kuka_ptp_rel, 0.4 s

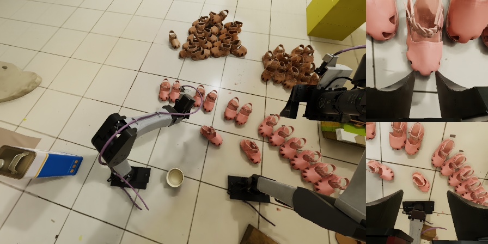R joints -12 85 110 -88 -4 -10, 267 -361 315, 46 -3 -89, -3 -100 2, 87. L joints -40 112 69 -11 -21 -25, 376 57 33, 65 -7 -76, -13 -99 -2, 39. Camera 57 4 728, 34 7 -94, 9 -100 -4

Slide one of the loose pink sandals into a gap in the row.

L: PTP_REL {A1 0.09, A2 -0.03, A3 -0.20, A4 0.20, A5 0.04, A6 0.07}
L: GRIP(38.3)
